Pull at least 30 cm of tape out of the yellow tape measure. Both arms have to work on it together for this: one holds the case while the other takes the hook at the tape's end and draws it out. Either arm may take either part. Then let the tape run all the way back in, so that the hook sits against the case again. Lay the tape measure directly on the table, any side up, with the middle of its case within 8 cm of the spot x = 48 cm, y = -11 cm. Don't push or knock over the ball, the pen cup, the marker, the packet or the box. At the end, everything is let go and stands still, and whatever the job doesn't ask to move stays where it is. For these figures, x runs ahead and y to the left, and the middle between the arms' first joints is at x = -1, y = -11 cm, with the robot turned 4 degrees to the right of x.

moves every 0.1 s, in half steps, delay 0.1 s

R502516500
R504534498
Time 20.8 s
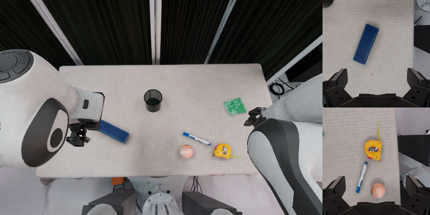C569 R577640276500600494492494400085e569551162 L448636285500600500496500400085e444551167

R508564499502504500500
R513592495
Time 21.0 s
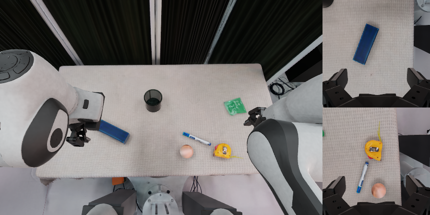C569 R577642277500600496492496400085e569551163 L448636285500600500496500400085e444551167

R513580493
R515588492498506500500
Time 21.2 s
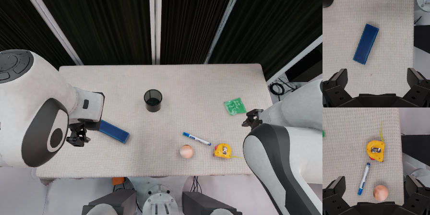C569 R578648276500600497492497400085e569550163 L448636285500600500496500400085e444551167

R515590496500508500500
R514588498500508500500
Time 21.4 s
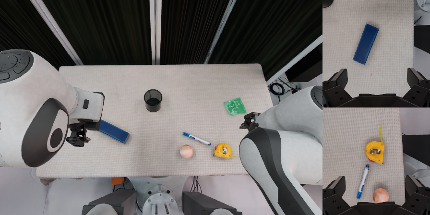C569 R578653276500600497491497400085e569549165 L448636285500600500496500400085e444551167

R515598494500510500500
R517602494500510500500
